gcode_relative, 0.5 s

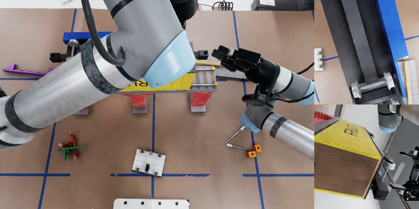R 529 -200 313, 33 92 24, -33 -12 93, 38. L 502 -72 384, -1 -9 -100, 96 -26 2, 85. Camera 188 -17 806, 35 -1 -94, -1 -100 1

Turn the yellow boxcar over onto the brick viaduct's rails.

T1 G91 G1 X-10.7 Y-6.6 Z15.0 A-10.6 B-51.2 C4.8 S37.5
T2 G91 G1 X-27.8 Y79.3 Z15.2 A-6.0 B-11.1 C-49.6 S44.9
